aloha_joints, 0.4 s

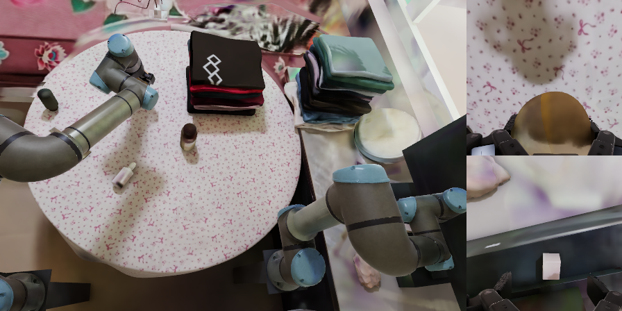R joints 1 -92 122 -139 -96 16, 112 -964 166, -9 -33 -94, 96 -26 0, 87. L joints 57 -40 58 -128 -87 -9, 818 101 84, 31 -13 -94, 39 92 0, 75. Camera -8 2 1128, 39 -24 -89, -10 -97 21
[0.990, -0.698, 1.011, -2.237, -1.518, -0.159, 0.85, 0.014, -1.604, 2.126, -2.434, -1.677, 0.273, 0.99]

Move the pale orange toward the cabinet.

[0.975, -0.718, 1.046, -2.249, -1.530, -0.128, 0.41, 0.014, -1.604, 2.126, -2.434, -1.677, 0.273, 1.00]
